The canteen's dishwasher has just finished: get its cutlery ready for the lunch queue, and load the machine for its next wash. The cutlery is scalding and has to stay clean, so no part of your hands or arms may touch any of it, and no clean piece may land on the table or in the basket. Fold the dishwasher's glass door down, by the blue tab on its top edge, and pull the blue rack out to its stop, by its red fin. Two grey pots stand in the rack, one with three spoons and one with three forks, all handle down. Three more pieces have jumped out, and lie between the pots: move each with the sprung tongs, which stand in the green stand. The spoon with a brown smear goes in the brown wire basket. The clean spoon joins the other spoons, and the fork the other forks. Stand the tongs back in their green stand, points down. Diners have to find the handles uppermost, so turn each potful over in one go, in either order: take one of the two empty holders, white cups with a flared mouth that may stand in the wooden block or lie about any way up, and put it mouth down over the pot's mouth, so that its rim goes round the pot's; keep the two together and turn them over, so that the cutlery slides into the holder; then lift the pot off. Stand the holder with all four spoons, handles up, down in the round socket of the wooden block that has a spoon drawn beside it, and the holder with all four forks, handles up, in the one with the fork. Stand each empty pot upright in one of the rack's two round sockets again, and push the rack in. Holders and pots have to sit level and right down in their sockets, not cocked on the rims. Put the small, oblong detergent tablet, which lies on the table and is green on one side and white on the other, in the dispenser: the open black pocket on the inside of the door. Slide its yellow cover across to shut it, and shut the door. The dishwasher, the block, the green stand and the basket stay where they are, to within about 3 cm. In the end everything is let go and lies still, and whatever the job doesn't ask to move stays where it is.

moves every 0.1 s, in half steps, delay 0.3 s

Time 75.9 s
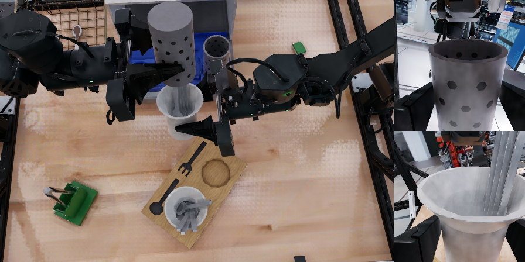C571 R484641310402519492496522598058 L490603319599488509494521598058

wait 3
R504504496502498500490 L497502506490498497490
R511510493504494500490 L493502511478496494490
R526526482510488501490 L484506527455490488490
R535534471514482501490 L478510542435484482490
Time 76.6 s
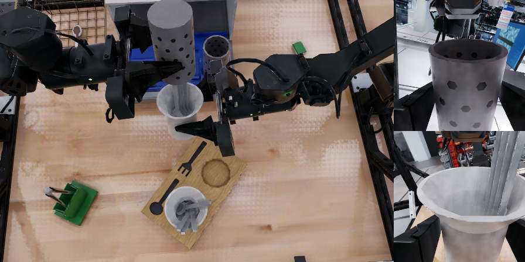C571 R484641310402519492496522597058 L490602319599488509494523597058

R548544458518476502490 L474512548424482477490
R554552452520472502490 L472516548422482473490
R555554447520468504490 L472524548422482471490
R551552444520466504490 L472526548422482469490
